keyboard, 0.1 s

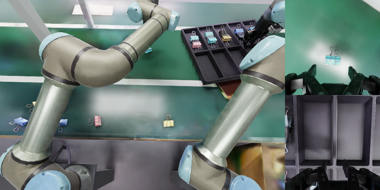R 665 644 688, 0 100 0, -98 0 -21, 43. L 45 670 718, 0 100 0, -88 0 -47, 79. Camera 748, 1 90 44, 100 -1 0

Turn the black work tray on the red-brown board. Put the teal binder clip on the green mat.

R> f12 L> a1 f13 s1 e1
